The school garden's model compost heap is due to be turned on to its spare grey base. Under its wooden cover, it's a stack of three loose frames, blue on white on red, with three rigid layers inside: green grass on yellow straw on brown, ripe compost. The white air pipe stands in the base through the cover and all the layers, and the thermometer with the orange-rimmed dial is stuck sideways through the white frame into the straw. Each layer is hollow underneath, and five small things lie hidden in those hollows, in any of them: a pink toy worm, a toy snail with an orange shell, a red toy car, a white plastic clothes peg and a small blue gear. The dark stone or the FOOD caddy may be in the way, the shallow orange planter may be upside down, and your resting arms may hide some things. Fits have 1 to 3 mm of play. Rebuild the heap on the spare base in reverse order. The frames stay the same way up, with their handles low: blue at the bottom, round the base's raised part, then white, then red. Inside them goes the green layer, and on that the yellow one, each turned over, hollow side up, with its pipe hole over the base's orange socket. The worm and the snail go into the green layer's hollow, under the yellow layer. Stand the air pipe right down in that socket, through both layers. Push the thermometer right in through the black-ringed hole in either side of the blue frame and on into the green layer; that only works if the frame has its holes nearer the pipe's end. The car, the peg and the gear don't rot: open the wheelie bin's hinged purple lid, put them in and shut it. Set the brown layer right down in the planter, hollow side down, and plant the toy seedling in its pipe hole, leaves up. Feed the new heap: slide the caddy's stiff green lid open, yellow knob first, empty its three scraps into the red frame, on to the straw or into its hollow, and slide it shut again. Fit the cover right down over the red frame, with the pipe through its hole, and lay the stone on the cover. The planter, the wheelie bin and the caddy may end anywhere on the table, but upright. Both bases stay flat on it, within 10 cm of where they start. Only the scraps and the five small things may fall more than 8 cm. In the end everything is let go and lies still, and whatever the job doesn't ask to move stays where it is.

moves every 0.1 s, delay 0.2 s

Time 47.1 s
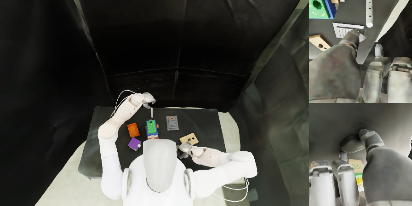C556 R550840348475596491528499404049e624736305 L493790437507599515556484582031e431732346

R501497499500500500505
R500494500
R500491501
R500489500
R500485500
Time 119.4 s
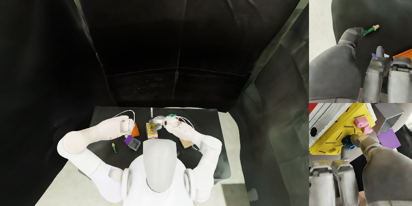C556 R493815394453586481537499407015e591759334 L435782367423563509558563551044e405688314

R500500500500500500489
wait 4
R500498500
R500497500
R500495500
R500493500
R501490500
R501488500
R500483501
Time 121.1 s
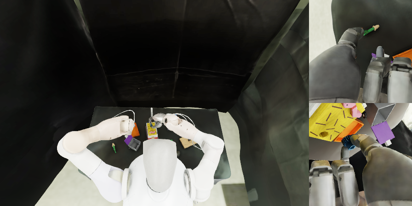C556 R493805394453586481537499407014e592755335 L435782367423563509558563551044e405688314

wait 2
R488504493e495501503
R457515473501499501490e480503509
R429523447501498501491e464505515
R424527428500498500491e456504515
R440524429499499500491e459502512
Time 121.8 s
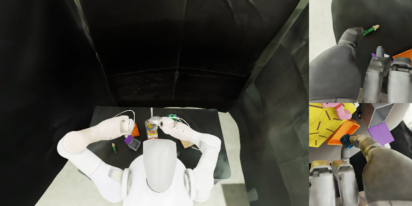C556 R476812383453586481537500407012e586756338 L435782367423563509558563551044e405688314

R465515452e472501507
R487505482e489500502
R497500497
hold
hold
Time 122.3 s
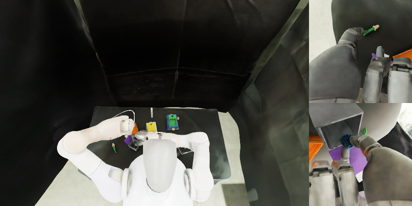C556 R458819363453586480538499407012e573758342 L435782367423563509558563551044e405688314

hold
R500505500e500506498
R500514500e499517492
R500517499e499520491
R500509499e499510495
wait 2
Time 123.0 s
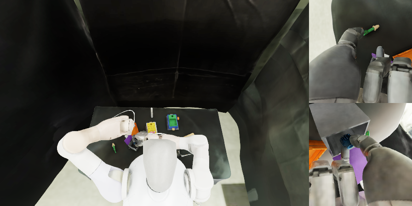C556 R458824363453586480538499407012e573763340 L435782367423563509558563551044e405688314

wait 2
R500502500
R500503500
R500503500
R500503500
R500504500
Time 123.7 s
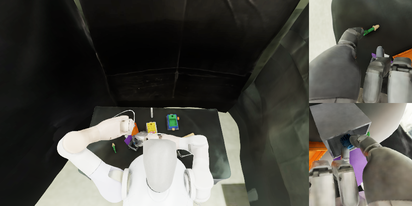C556 R458824363453586480538499407012e573763339 L435782367423563509558563551044e405688314

R500503500
hold
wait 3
R500500500500500500514
R501500500500500500507
R502500501500500500509
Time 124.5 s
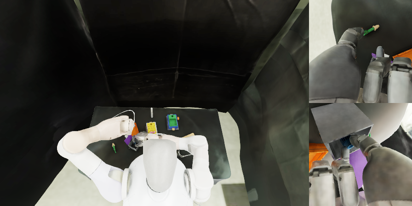C556 R458825363453586480538499407012e573764339 L435782367423563509558563551044e405688314

R502500501500500500507
R503500501500500500511
R503500501500500500508
hold
hold
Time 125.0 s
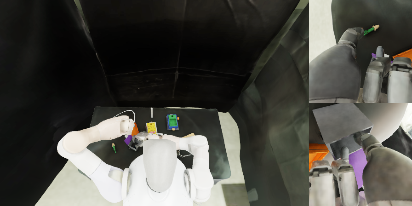C556 R459826363453586480538499407027e574764339 L435782367423563509558563551044e405688314

R500496500
R500492500
R501488501
R501485501
R501482501
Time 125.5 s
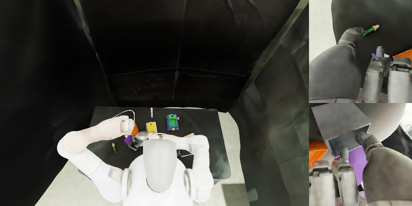C556 R459822363453586480538499408027e574762340 L435782367423563509558563551044e405688314

R500479500
R500488501
R501497501
hold
hold
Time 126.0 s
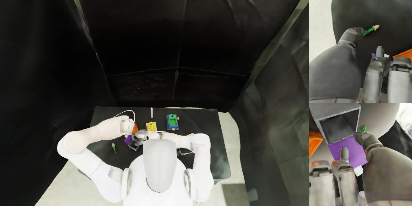C556 R459815364453586480538500407027e577758341 L435782367423563509558563551044e405688314

hold
R504498502499502501500e503494502
R514491509498505503500e512480505
R526484519498510506500e522466506
R535480526498514508500e527459504
R537481527498514507500e526462500
R526486520499510505500e517475498
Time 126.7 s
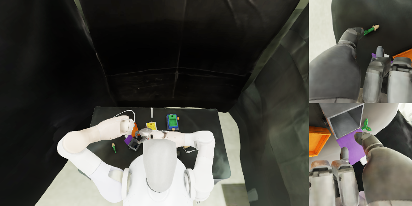C556 R469810370444581484525499403027e582749342 L435782367423563509558563551044e405688314

R511494508500504502500e507490499
R502499501
hold
hold
hold
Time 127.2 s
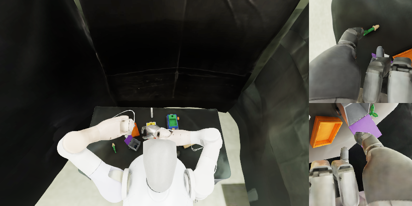C556 R476806374439578489517499401027e590742340 L435782367423563509558563551044e405688314

R509503507500505503500e506504497
R530511524499514508500e520511488
R548518533499521510500e529516481
R543516526500518507500e523512484
R520508510500507503500e510505493
R503501501
hold
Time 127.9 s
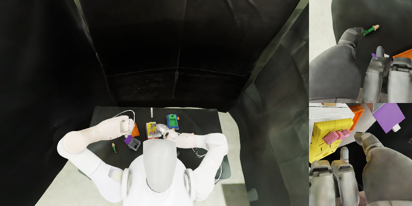C556 R492812385429570506492500400027e597746335 L435782367423563509558563551044e405688314

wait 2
R501501500
R502503499
R502503499
R503503500
R503503500
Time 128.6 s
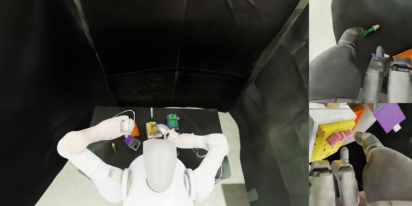C556 R492812385429570505492499400027e598746335 L435782367423563509558563551044e405688314

R503503499e498495502
R501504500e497495503
R499503501
R500504500
R500503500
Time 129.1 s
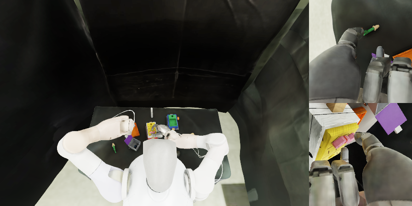C556 R493814385429570505492499400027e597745335 L435782367423563509558563551044e405688314

R500503500
R500504500
R500504500
R500503500
R500503500e496497503
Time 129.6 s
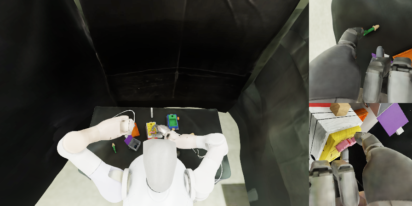C556 R494816385429570505492499400027e597746336 L435782367423563509558563551044e405688314

R500503500e496496503
R500500500
R500500500
hold
hold
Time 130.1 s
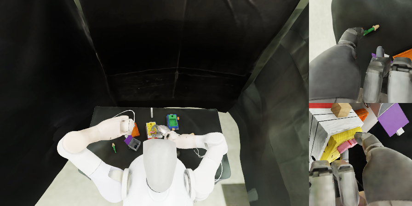C556 R493817385429570506492500400027e596745336 L435782367423563509558563551044e405688314

hold
R500500500500500500490
R499499500500501500490
R498499500500501500488
R498500501500500500494
R499500501500500500487
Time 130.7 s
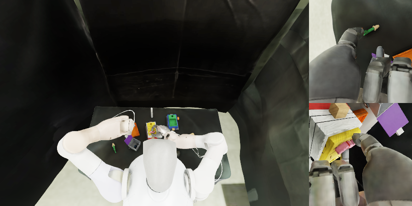C556 R492816385429570506491499400015e596745337 L435782367423563509558563551044e405688314

R500500501500500500489
hold
hold
hold
hold
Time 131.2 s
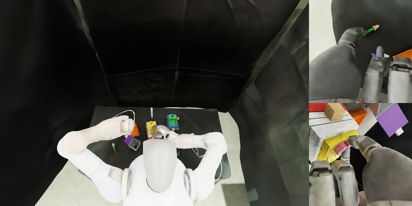C556 R492816385429570505492499400007e595745337 L435782367423563509558563551044e405688314

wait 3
R501498501
R501497500
R500495500
R500493501
R500489501
R500487501
R500482501
R500478501
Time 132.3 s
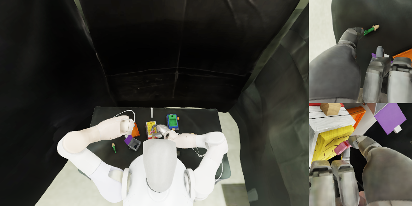C556 R492812385429570505492499400007e596743337 L435782367423563509558563551044e405688314

R500486501
R500496501e499493502
R500499500e498495502
R499498500
hold
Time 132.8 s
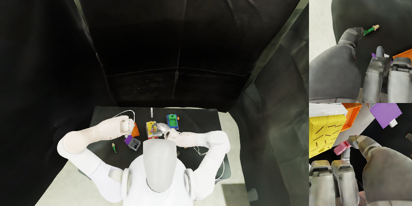C556 R492807385429570505492499400007e598740336 L435782367423563509558563551044e405688314

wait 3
R503500506e502502498
R512503520502500501496e506510494
R526510536503500502496e511518489
R543517545502501501496e515523484
R561523545501503500496e517524480
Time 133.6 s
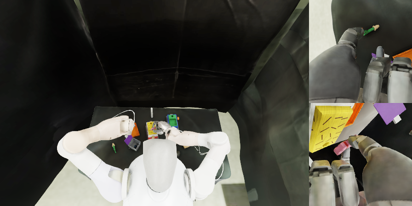C556 R498808394427569507492502400007e600743333 L435782367423563509558563551044e405688314

R575530539499504499496e518522478
R578531528497503498496e516518478
R566526515496503498496e512513482
R543517507497502499496e508508488
R516506501e503503496
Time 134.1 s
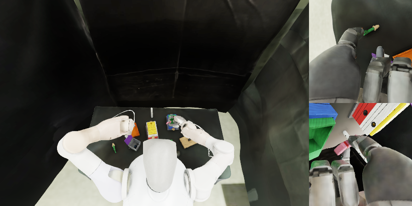C556 R535822410429570509487500401007e607753324 L435782367423563509558563551044e405688314

R502501500
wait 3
R500501499
R499503499
R499504499
R499504499
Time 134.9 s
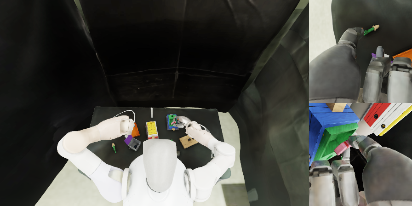C556 R539824410429570509487499401007e608755322 L435782367423563509558563551044e405688314

R500503500501500500496
hold
hold
hold
hold
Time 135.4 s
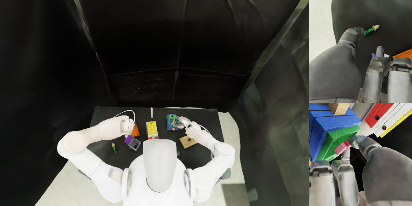C556 R538825410429570509487499401007e608755322 L435782367423563509558563551044e405688314

R500500500500500500514
R501500500500500500507
R502500499500500500509
R502501499500500500506
R502501499500500500510
R503501499500500500509
R502500500500500500505
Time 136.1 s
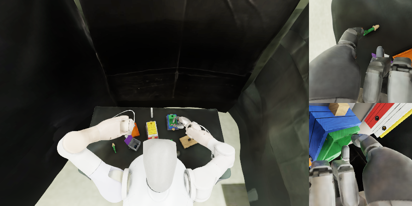C556 R539825410429570509487499401019e608755322 L435782367423563509558563551044e405688314

hold
R500496500
R501492500
R501488501
R501485501
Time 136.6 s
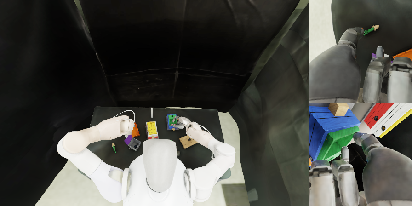C556 R539824410429570509487499401023e609754321 L435782367423563509558563551044e405688314

R501481501
R501479501
R501487501
R501496500
hold
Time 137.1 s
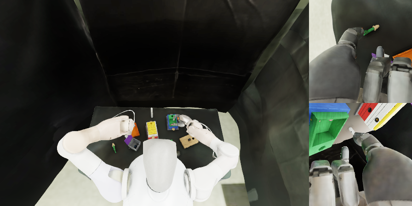C556 R539815410429570509487500401023e611751320 L435782367423563509558563551044e405688314

hold
hold
R497498500502498498500e499499501
R488494500507492495500e496497505
R476488499513484492500e493495511
R468484496518477489500e490493514
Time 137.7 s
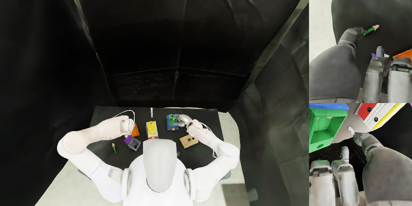C556 R537814410432572508492504400023e611750321 L435782367423563509558563551044e405688314

R465484493521473486500e488491516
R467487491521472484500e487490516
R472490491520472483500e486489516
R478494492518475484500e487489514
R485496494514481488500e490491510
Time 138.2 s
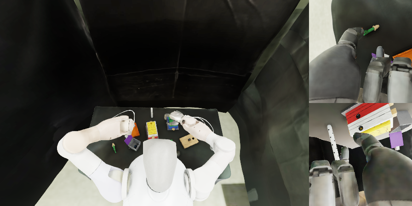C556 R521809406451587508546533417023e606746328 L435782367423563509558563551044e405688314

R492498496508489493500e494494506
R497499499503496497500e498498502
hold
hold
hold
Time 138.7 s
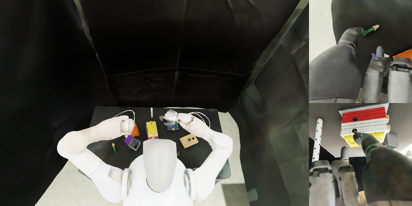C556 R518808405461591512564536432023e601742333 L435782367423563509558563551044e405688314

hold
R494501498502497498500e496498503
R480504494507489493500e486493512
R464506491515480486500e473485521
R457508488521472481500e462478525
R459508488525467478500e455472524
R467507491526466477500e453468520
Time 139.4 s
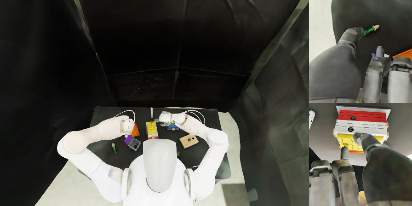C556 R506811402476595521586531460023e592737339 L435782367423563509558563551044e405688314

R477504496524469478500e456468514
R487502500519475481500e464474508
R493500501512485489500e478484503
R497499500505495496500e492493501
R499499500
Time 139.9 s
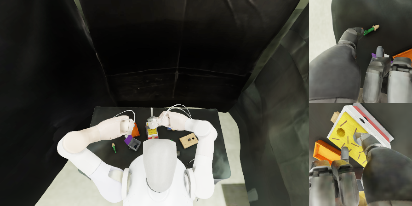C556 R496814401493587548599500514023e574724347 L435782367423563509558563551044e405688314

hold
hold
hold
R500501500500500500540
R500502500500500500540
R499503500500500500540
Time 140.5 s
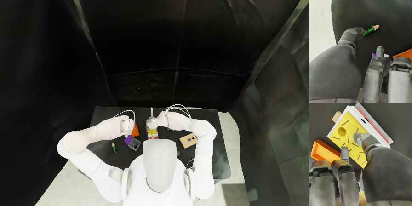C556 R496814401494587549599499515044e572722348 L435782367423563509558563551044e405688314

R499503500500500500533e487489500
R500502500500499500521e485486500
R500501501500499500507
R500503500
R499503500
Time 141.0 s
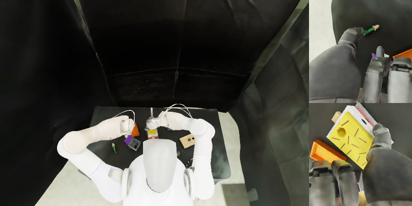C556 R496815401493587549599499515093e568720348 L435782367423563509558563551045e405688314

R499505500e492497500
R500507500e490497500
R499506500
R500506500
R500506499
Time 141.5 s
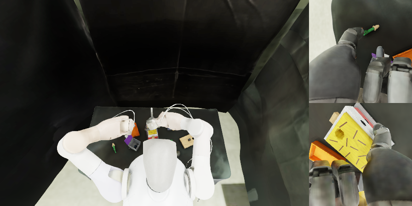C556 R496818402493587549599499515093e566720348 L435782367423563509558563551045e405688314

R500505500
R499505500
R499505499e494499500
R500505499e493498500
R500503500
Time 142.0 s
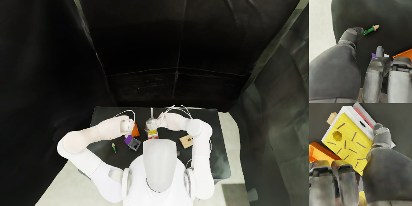C556 R496821401493587548599499515093e565721349 L435782367423563509558563551045e405688314

R500502500
R500503500
R500504500
R499504500
R499504500
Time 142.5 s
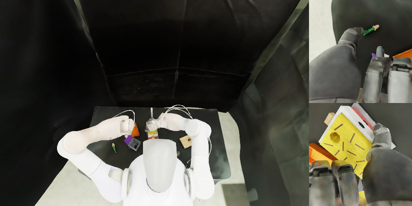C556 R496822402493587549599499515093e563721349 L435782367423563509558563551045e405688314

R500504499
R500504499
R500504500
R500503500
R500501499500500500460
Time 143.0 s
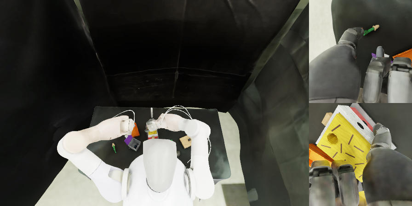C556 R496824402493587549599499515093e563723349 L435782367423563509558563551045e405688314

R500501499500500500460
R500501500500500500460
R500500500500500500460
R500500500500500500460
hold
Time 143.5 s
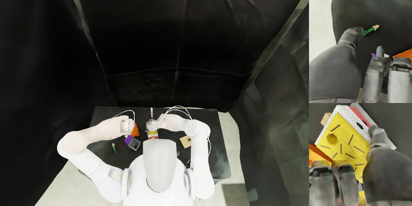C556 R496825401493587548599499515079e562723349 L435782367423563509558563551045e405688314

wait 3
R500499500
R500497500
R500495500
R500493501
R500491501
R500489500
R500484500
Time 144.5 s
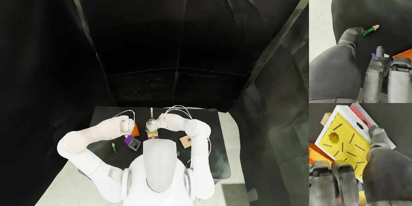C556 R496822401493587548599499515079e563721349 L435782367423563509558563551045e405688314

R500481501
R500477501
R500475500
R504476503
R507478505
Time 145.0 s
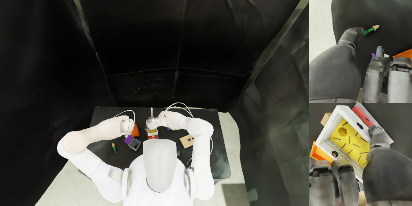C556 R496812401493587548599499515079e566714347 L435782367423563509558563551045e405688314

R518474510
R527470515
R517482510
R504495503
hold
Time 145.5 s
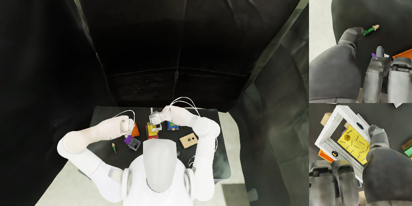C556 R505799406494587549599499515079e572709345 L435782367423563509558563551045e405688314

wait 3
R504502506500500501490e503505501
R518510522500501503490e510520504
R539522537500503503490e517536506
R562535542500505501490e522546504
R577543536500506499490e523547500
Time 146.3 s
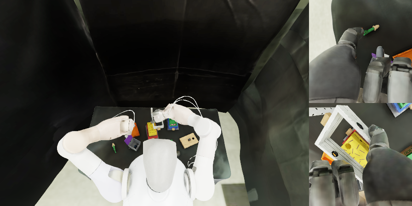C556 R513804414491587549599502513079e576716345 L435782367423563509558563551045e405688314

R576543523499506497490e520540497
R552529510499504497490e512525496
R521511503e505509498
R503502500
hold
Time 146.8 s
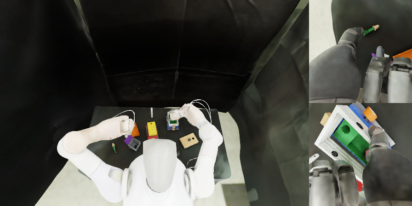C556 R543820424498587549600499505079e584732345 L435782367423563509558563551045e405688314

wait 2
R500501501
R499503501500501501490
R499504501
R500504501e491495503
R500504500e490493504
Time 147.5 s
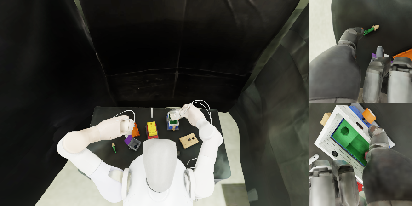C556 R543821424498587549600500505079e583733345 L435782367423563509558563551045e405688314

hold
R500502500
R500503501
R500504501
R499503500
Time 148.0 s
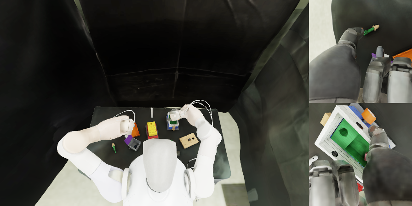C556 R543823425498587549600500505079e580732346 L435782367423563509558563551045e405688314

R500503500e493497502
R500504500e493498502
R500500500
R500500500
hold
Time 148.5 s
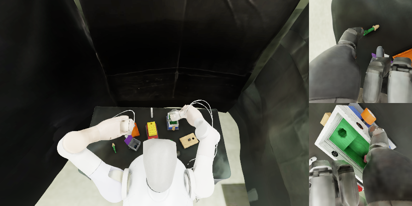C556 R543824424498587549600500505079e579732346 L435782367423563509558563551045e405688314

hold
hold
R500500501500500500514
R500500502500500500507
R500500502500500500510
R500500503500500500506
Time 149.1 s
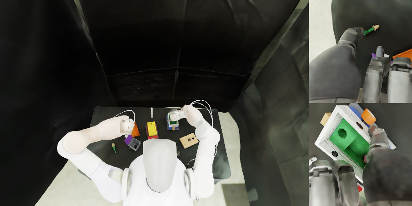C556 R543825425498587549600500505082e578733346 L435782367423563509558563551045e405688314

R500500503500500500510
R500500503500500500507
R500497502
R499494501
R500490501
